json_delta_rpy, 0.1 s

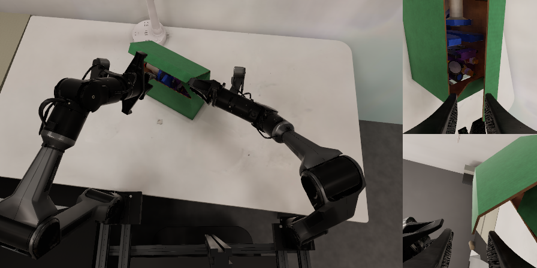R 350 64 254, 36 93 1, 18 -6 -98, 31. L 329 187 288, 64 -29 -71, 65 -28 71, 23. Camera -23 2 878, 34 4 -94, 12 -99 0

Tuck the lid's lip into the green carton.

{"right": {"position": {"x": 2.0, "y": 2.8, "z": -0.4}, "grip": 0.32}, "left": {"grip": 0.24}}
